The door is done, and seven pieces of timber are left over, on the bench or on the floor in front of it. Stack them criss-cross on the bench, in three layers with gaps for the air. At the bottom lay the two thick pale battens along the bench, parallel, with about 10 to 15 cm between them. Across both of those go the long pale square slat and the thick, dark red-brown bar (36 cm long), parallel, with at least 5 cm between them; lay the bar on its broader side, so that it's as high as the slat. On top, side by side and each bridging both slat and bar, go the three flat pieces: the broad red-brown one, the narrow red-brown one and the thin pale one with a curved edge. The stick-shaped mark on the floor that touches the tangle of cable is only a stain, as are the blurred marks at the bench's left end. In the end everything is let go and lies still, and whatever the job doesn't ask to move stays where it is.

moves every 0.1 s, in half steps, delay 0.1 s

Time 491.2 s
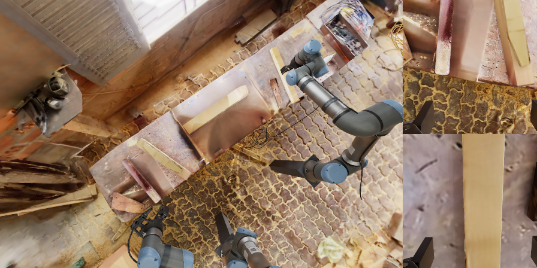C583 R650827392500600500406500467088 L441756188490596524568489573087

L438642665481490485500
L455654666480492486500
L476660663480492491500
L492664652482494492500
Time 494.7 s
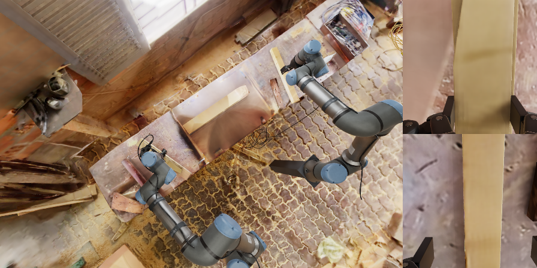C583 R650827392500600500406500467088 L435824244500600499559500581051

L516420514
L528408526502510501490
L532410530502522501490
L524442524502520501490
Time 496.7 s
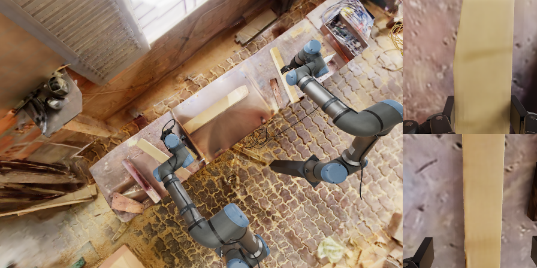C583 R650827392500600500406500467088 L461837268500600500566500575051

L501506498
L501504498
L501504498
L501504498
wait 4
L500506500
L499512502
L499518502
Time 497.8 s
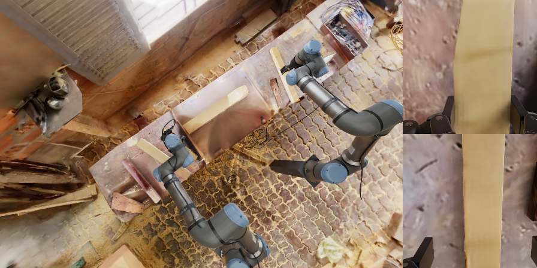C583 R650827392500600500406500467088 L461838268500600500566500575051

L500520500
L500518500
L500516500
L499510502
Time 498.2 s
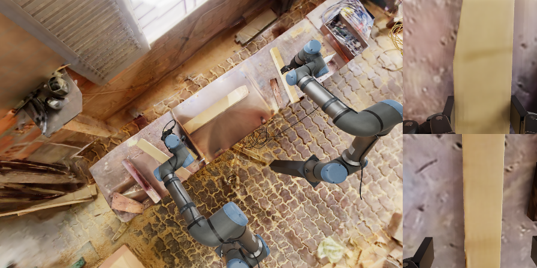C583 R650827392500600500406500467088 L461841268500600500566500575051

L500508500
L500504500500500500516
L500504500500500500516
L500502500500500500516
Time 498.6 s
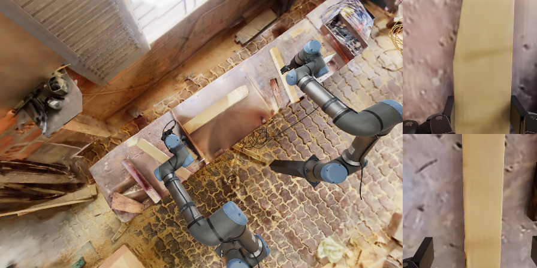C583 R650827392500600500406500467088 L461843268500600500566500575052

L500500500500500500513
hold
hold
L500482500
L498466499
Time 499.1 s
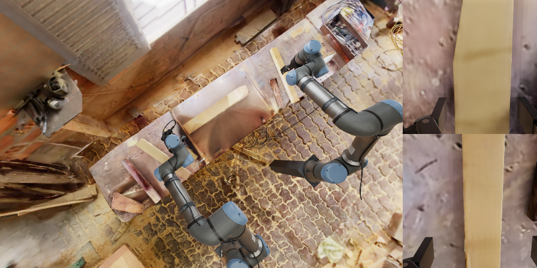C583 R650827392500600500406500467088 L461843268500600500566500575067

L490438493500500500520
L482422487502500501520
L473414477502488501520
L467414472502478501507
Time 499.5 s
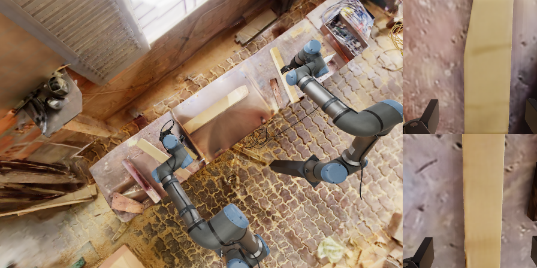C583 R650827392500600500406500467088 L459833266500600499566500575083

L476442480500480500500
L488470492500492500500
L500494500
hold
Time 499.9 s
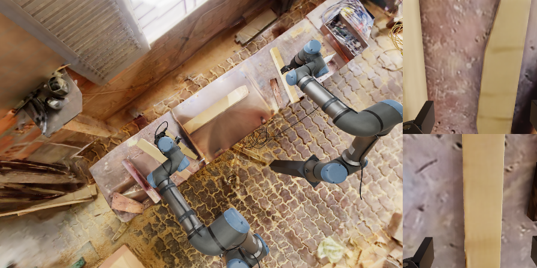C583 R650827392500600500406500467088 L455825263500600500558500581087

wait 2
L458488466502498501500
L385474395502496501500
L356468362500494500500
L407480405
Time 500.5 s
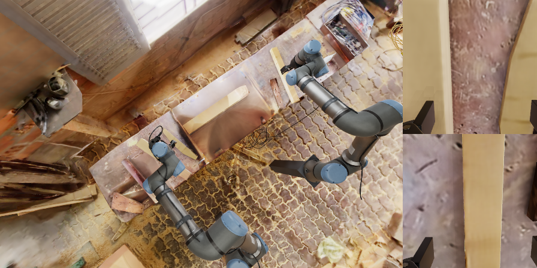C583 R650827392500600500406500467088 L444822253500600500557500582087

L472494470
hold
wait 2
L500512500500500500492
L497524501500500500492
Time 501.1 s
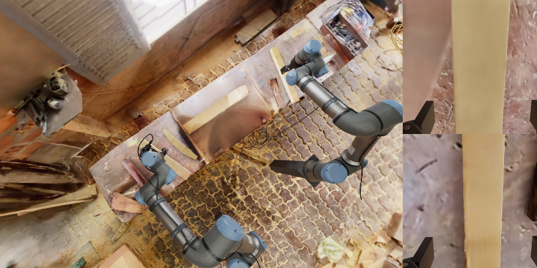C583 R650827392500600500406500467088 L436820245500600500556500583087

L497528501500500500492
L500530500
L501532498
L501538498
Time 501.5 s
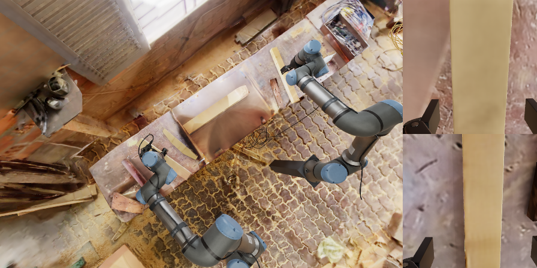C583 R650827392500600500406500467088 L436824245500600500556500583079

L501540498
L501540498
L501540498
L500536500
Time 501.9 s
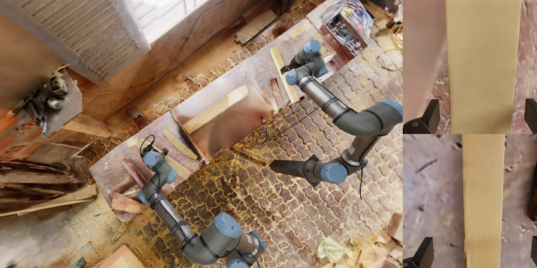C583 R650827392500600500406500467088 L436830245500600500556500583079

L500530500
L501526498
L501520498
L501514498
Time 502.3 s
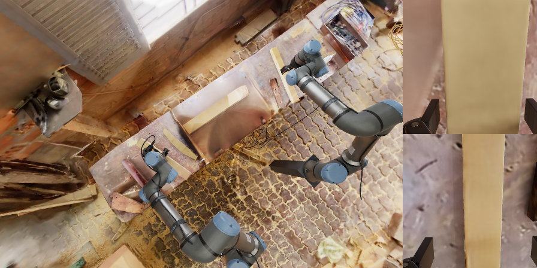C583 R650827392500600500406500467088 L436835245500600500556500583079

L500508500500500500460
L500502500500500500460
L501502498500500500460
L501500498500500500460
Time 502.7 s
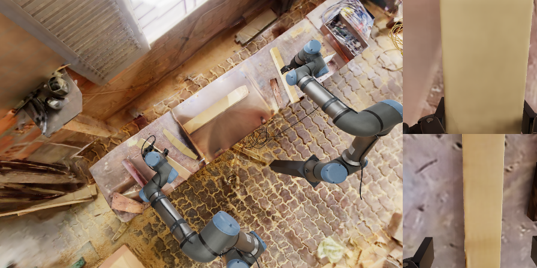C583 R650827392500600500406500467088 L436836245500600500556500583060

L501498498500500500460
L501496498500500500460
L504474500498500499460
L505452502
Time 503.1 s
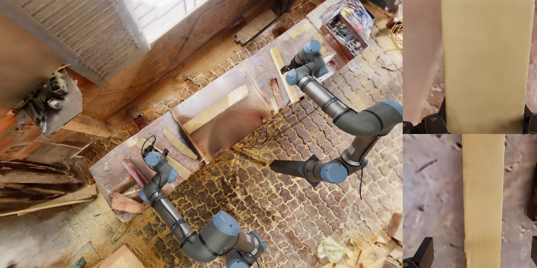C583 R650827392500600500406500467088 L436835245500600500556500583057

L533422515500514500490
L558410527502528501490
L589404536502542501490
L594410539502546501490
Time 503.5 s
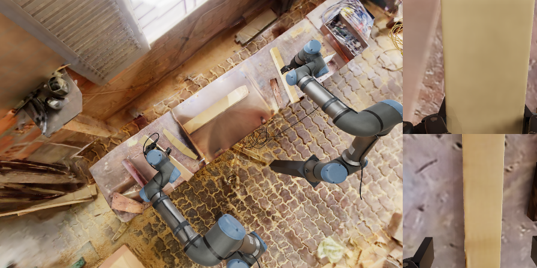C583 R650827392500600500406500467088 L445821248500600499567500574057

L600410541502548501490
L598412540500546500490
L600410541500546500490
L598412540500546500490
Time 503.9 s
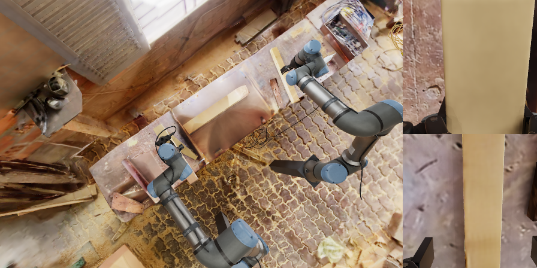C583 R650827392500600500406500467088 L463806255501600499586500551057

L598410540502548501490
L599410538502546501490
L597412538502546501490
L595416537500544500490
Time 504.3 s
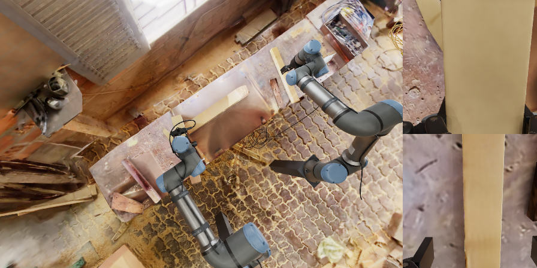C583 R650827392500600500406500467088 L479793261500600499596500528057

L561446526500528500490
L525474512502512501490
hold
hold
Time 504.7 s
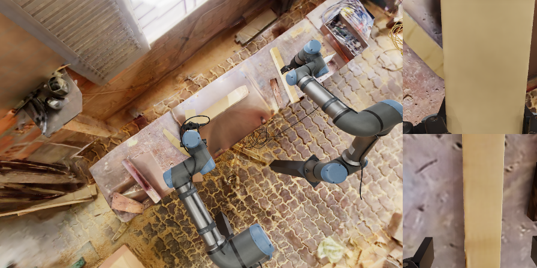C583 R650827392500600500406500467088 L489785265500600500599500512057

L500494500
L500496500
L500496500
hold
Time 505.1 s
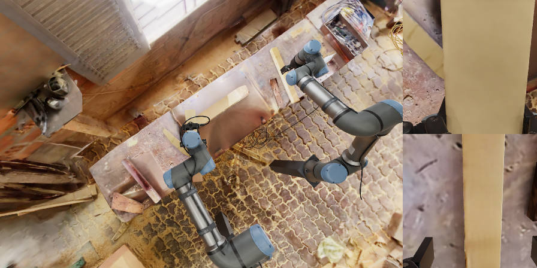C583 R650827392500600500406500467088 L489784265500600500599500512057

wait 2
L511510509500506500490
L546536534500526500490
L599576567498552499490
L652618591498576499490
L689644597498592499490
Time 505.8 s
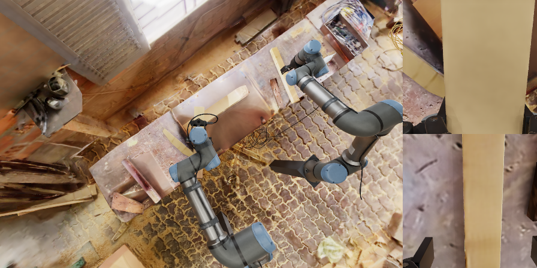C583 R650827392500600500406500467088 L499792272500600500600500492057

L714654591500600500490
L722656573498600499490
L709644553500590500490
L670618531498572499490
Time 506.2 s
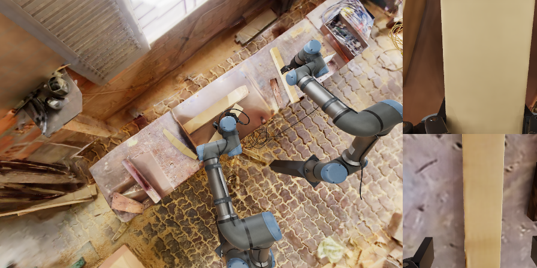C583 R650827392500600500406500467088 L536817288500600500578500437057

L612580514500546500490
L551540504497520501490
L513514501
L502506501
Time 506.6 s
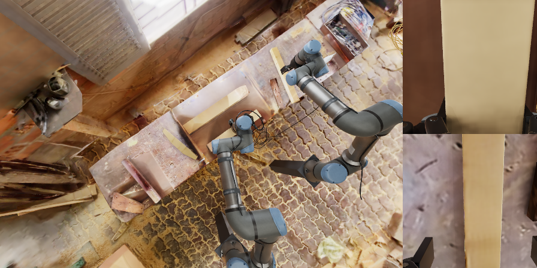C583 R650827392500600500406500467088 L555830291500600500558500419057

L503506499
L503506499
L501506498
L501504498
hold
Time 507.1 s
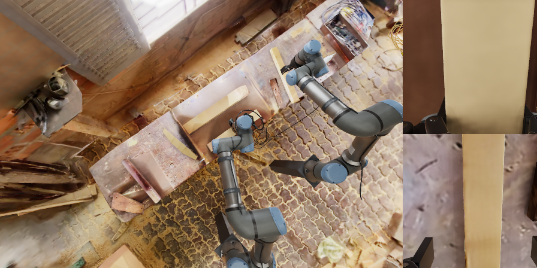C583 R650827392500600500406500467088 L555830291500600500558500419057

hold
L502506501
L502510501
L502518501
L499520502
L500520500
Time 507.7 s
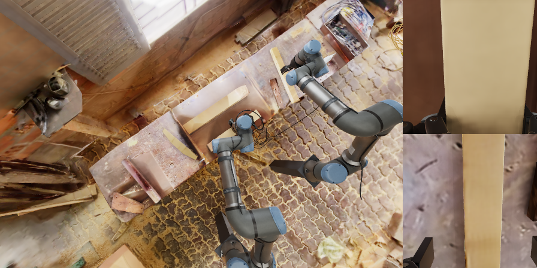C583 R650827392500600500406500467088 L555833291500600499558500419057

L500516500
L500510500
L500508500
L499506502501500498516
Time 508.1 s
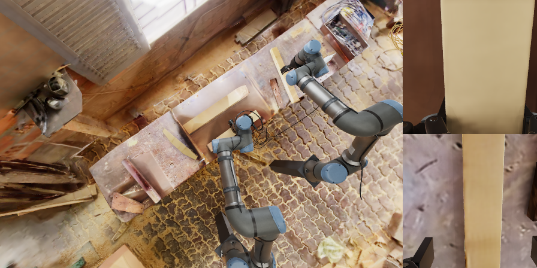C583 R650827392500600500406500467088 L555835291500600499558500419057

L500504500501500498516
L500504500500500500516
L498502499500500500513
hold
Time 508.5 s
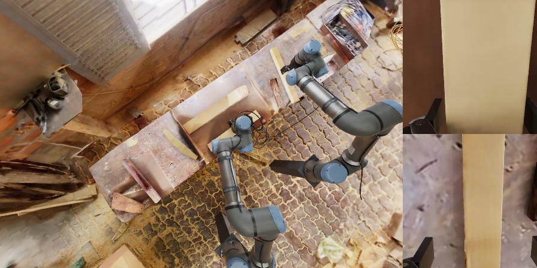C583 R650827392500600500406500467088 L555836291500600500558500419073

hold
L498474499
L498448499
L500408500500500500514
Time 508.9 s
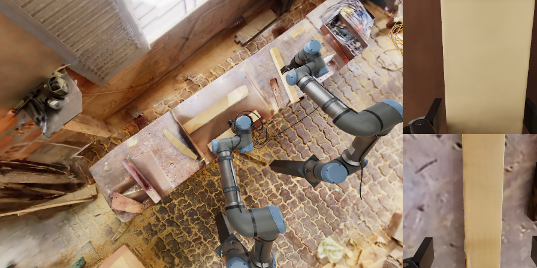C583 R650827392500600500406500467088 L555834291500600499558499419073

L499386502502500501514
L499416502502500501514
L499462502
L500498500
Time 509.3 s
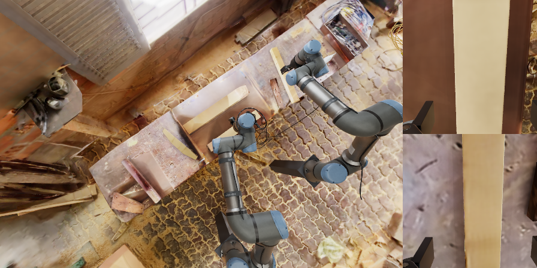C583 R650827392500600500406500467088 L555818291500600500558500419087

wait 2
L482498501500496500500
L428500500503482499500
L349502495505460498500
L269504481507438499500
L209504458510422498500
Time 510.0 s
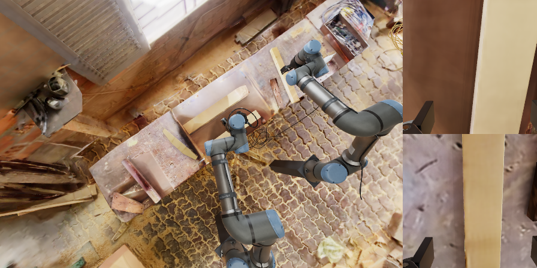C583 R650827392500600500406500467088 L538819290500600502570501428087

L296504464507446499500
L274504441508440497500
L236504408510428498500
L262504414509434500500
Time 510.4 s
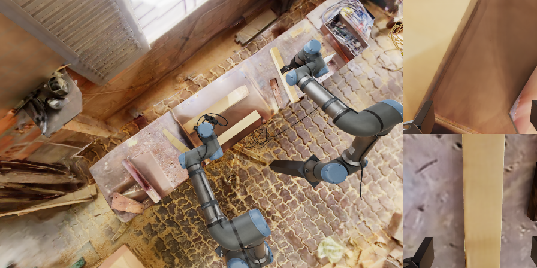C583 R650827392500600500406500467088 L496820282500600507592503461087

L267502389509432500500
L253504357509424500500
L275504367509432500500
L302502357509436500500
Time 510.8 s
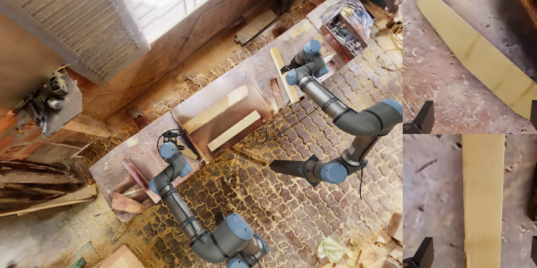C583 R650827392500600500406500467088 L449821259496599511600503508087

L309502336511434501500
L327502349509440500500
L362502358508448501500
L381500365508452501500
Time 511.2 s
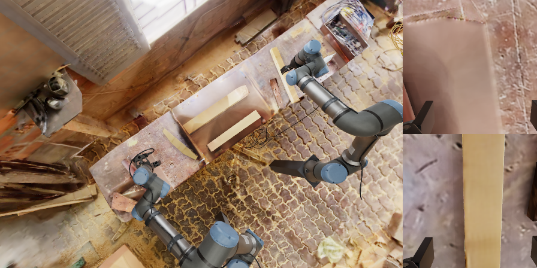C583 R650827392500600500406500467088 L418822234491599514590502543087

L366502336509442500500
L424498397506464501500
L466498454503484499500
L492498488
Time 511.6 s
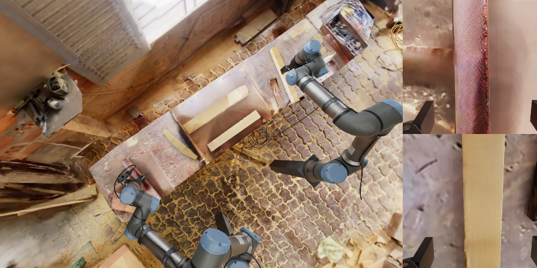C583 R650827392500600500406500467088 L399823211486598515575500566087

hold
hold
hold
hold
L498512499500500500474
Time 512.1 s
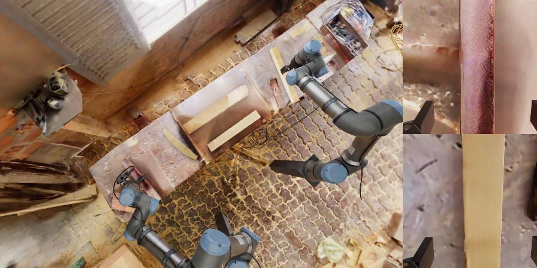C583 R650827392500600500406500467088 L399822211486598515574500567087

L496524498500502500474
L496532498500502500475
L498534499500502500490
L500534500
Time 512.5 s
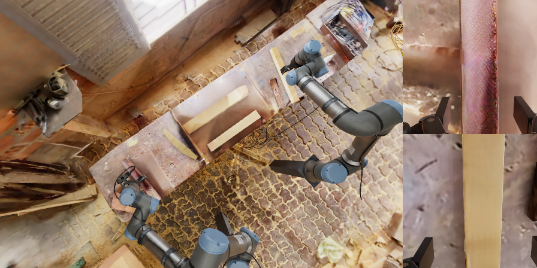C583 R650827392500600500406500467088 L398826211486598516575500566061

L500536500
L500536500
L500536500
L500528500
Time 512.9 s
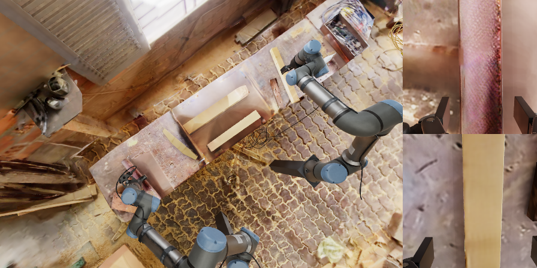C583 R650827392500600500406500467088 L398832211486598516575500566061

L501524498
L501520498
L501516498
L500512500
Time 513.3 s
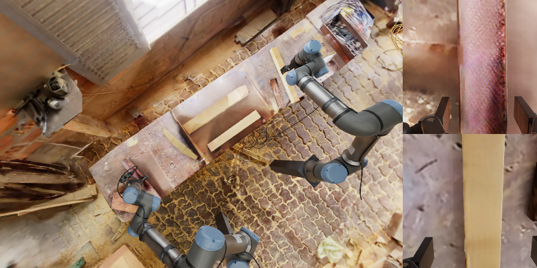C583 R650827392500600500406500467088 L398835210486598516575500566061

L500506500500500500460
L500502500500500500460
L502498501500500500460
L500498500500500500460
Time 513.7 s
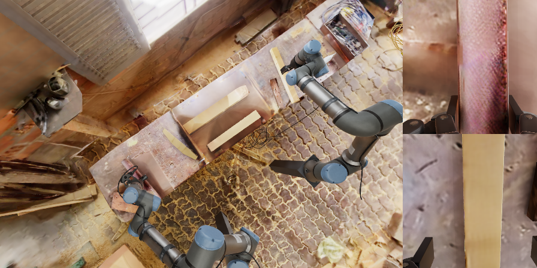C583 R650827392500600500406500467088 L398836210486598516575500566043

L500496500500500500460
L500494500500500500460
L504474502500500500460
L505454504
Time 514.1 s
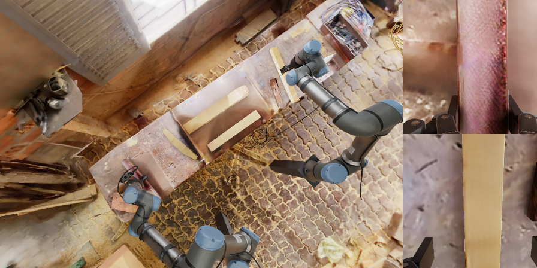C583 R650827392500600500406500467088 L399836210487598516575500566043

L527424523509500491490
L548412539519502482490
L574406556528504473490
L579412558530506472490
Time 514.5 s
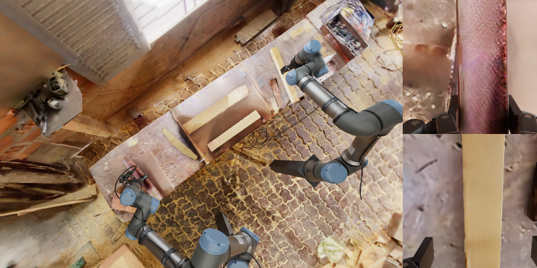C583 R650827392500600500406500467088 L406822216496597525575487565043

L583416560529506469490
L581418559529504469490
L549446538517502481490
L520474518508500493490
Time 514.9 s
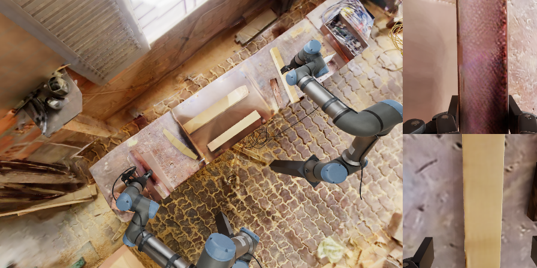C583 R650827392500600500406500467088 L421809226515590541572462558043

L497496501
hold
hold
L507500519503500499490
L530504564510498498490
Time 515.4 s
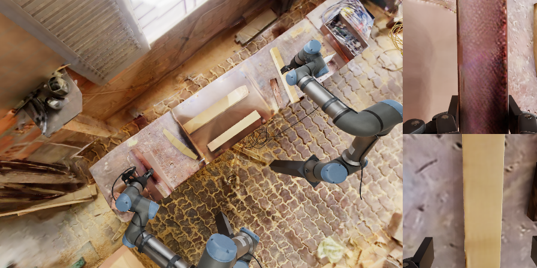C583 R650827392500600500406500467088 L420808226514590540572463558043

L568508630519496493490
L617512687529494485490
L666512725535496476490
L715506737541498468490
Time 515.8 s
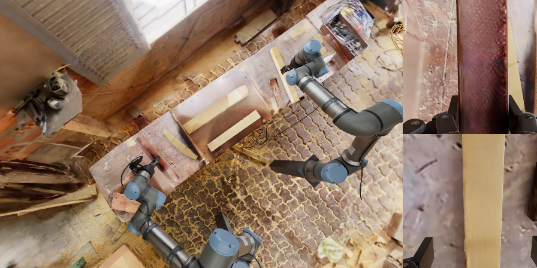C583 R650827392500600500406500467088 L434809250518583552568451555043

L652504653525500479490
L679500639524504471490
L716496634524510467490
L699496619523510469490
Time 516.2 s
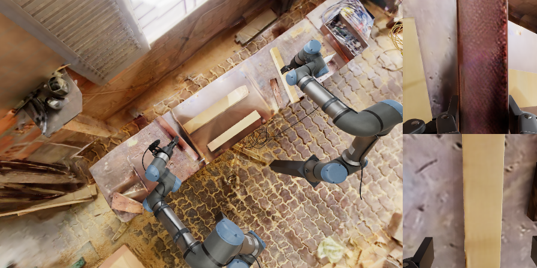C583 R650827392500600500406500467088 L466809281531568566559432543043

L699494589517512468490
L706490570513514466490
L769488574515520456490
L713492540511518466490
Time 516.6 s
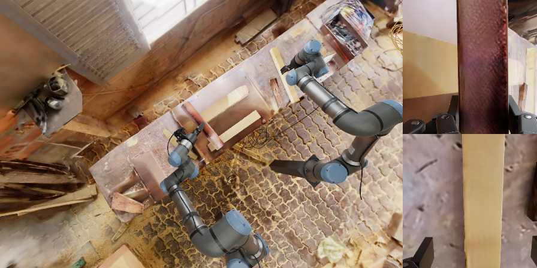C583 R650827392500600500406500467088 L513806301553548570543414528043

L636498516505512478490
L560502503502506490490
L515502500
hold
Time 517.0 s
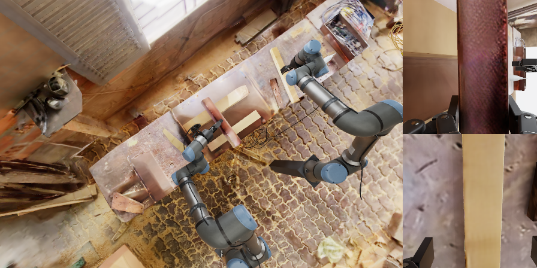C583 R650827392500600500406500467088 L530806303561541568535409523043

hold
hold
L499514502
L497526501
L497534501
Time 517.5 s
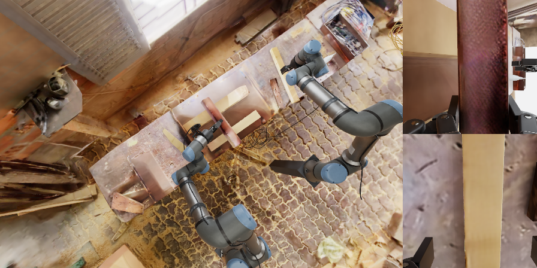C583 R650827392500600500406500467088 L530807303561541568535409523043

L497534501
L499534502
L499524502
L499520502
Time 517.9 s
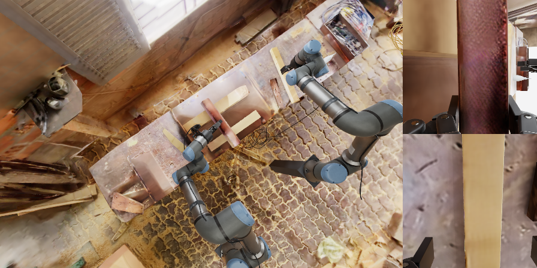C583 R650827392500600500406500467088 L529813303561541568535409523043

L500518500
L500520500
L500516500
L500514500
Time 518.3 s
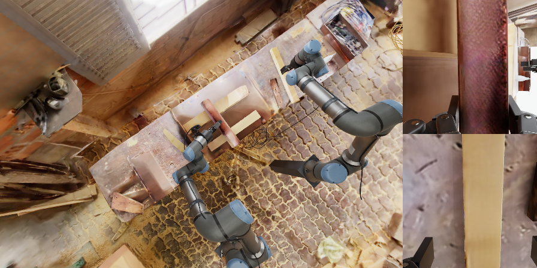C583 R650827392500600500406500467088 L529816303561541568535409523043

L500510500
L500506500500502500540
L500504500500502500540
L500502500500502500540
